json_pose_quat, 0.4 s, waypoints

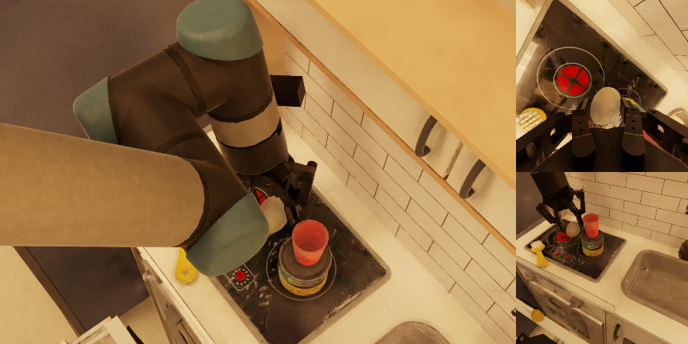R 410 36 58, 5 -26 -96, 60 -76 24, 40. Camera 156 -264 814, 31 40 -86, 79 -61 0
{"arm": {"position": [0.410, 0.036, 0.058], "rotation": [0.133, 0.939, 0.316, -0.019], "gripper": 0.040}}

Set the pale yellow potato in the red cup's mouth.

{"arm": {"position": [0.407, 0.031, 0.093], "rotation": [0.114, 0.847, 0.519, -0.023], "gripper": 0.000}}
